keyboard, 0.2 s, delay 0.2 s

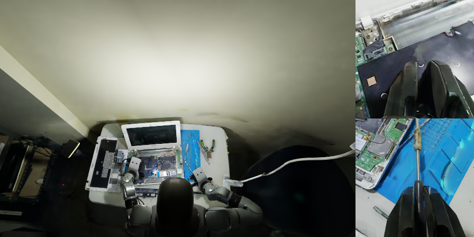R 79 1133 184, -39 74 55, 86 8 51, 8. L -217 1163 265, 28 63 73, 93 1 -36, 12. Camera 1187, -1 91 42, 100 1 0

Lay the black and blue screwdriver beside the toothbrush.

R> d10 f6 s37 i1 q16 l1 x8 L> x1
